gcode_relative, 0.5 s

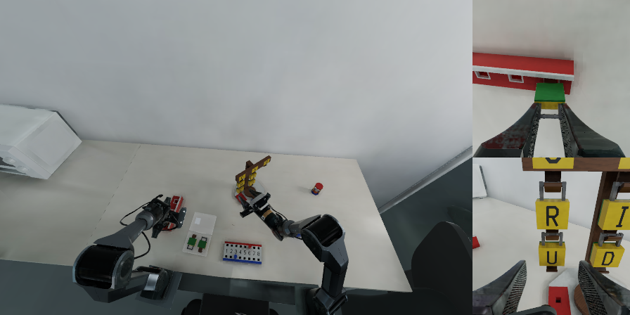R 366 -5 127, 72 67 -17, 68 -73 0, 57. L 225 353 87, 17 25 -95, -98 8 -16, 25. Camera -56 18 917, 63 4 -78, 10 -100 2

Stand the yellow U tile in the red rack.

T1 G91 G1 X0.0 Y0.0 Z0.0 A0.0 B0.0 C0.0 S57.8
T2 G91 G1 X0.6 Y-1.4 Z-3.9 A0.5 B3.8 C-0.6 S15.2
